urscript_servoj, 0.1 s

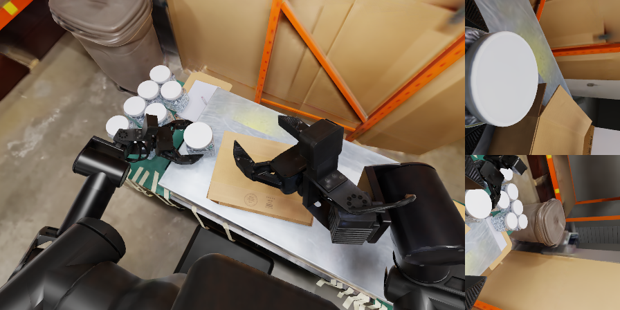R joints -51 -24 30 -135 -110 71 -53, 366 102 491, 48 77 -42, 85 -53 0, 103. L joints 25 28 24 -117 13 17 -62, 379 269 217, 56 -71 -42, -78 -62 0, 103. Camera 158 49 914, 30 15 -94, 45 -89 0
servoj([-0.8853, -0.4191, 0.5286, -2.3587, -1.9205, 1.2419, -0.9194]) # right
rq_move(0) # right
servoj([0.4300, 0.4814, 0.4220, -2.0483, 0.2348, 0.2949, -1.0839]) # left
rq_move(0) # left

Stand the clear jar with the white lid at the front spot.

servoj([0.4217, 0.4764, 0.4147, -2.0339, 0.2368, 0.2860, -1.0878]) # left
rq_move(99) # left
